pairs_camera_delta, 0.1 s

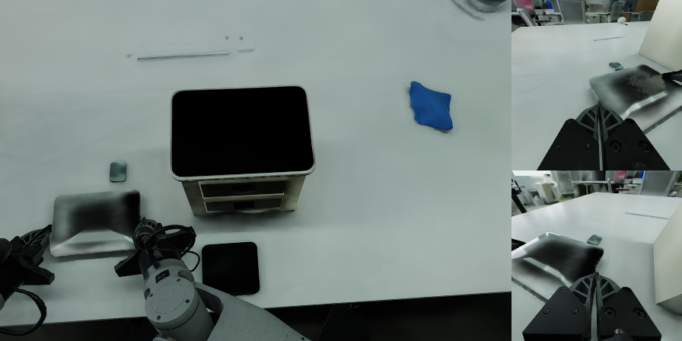R -216 96 876, -41 -47 78, 87 -44 19, 0. L -395 111 864, 26 -53 81, 95 30 -11, 0. Camera 879, 2 -38 -93

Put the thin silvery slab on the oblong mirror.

R: position x=-16 y=-10 z=-51 rotation rx=+0.3 ry=-3.1 rz=-0.8 | L: position x=+25 y=-15 z=-39 rotation rx=+0.6 ry=+2.5 rz=+1.2
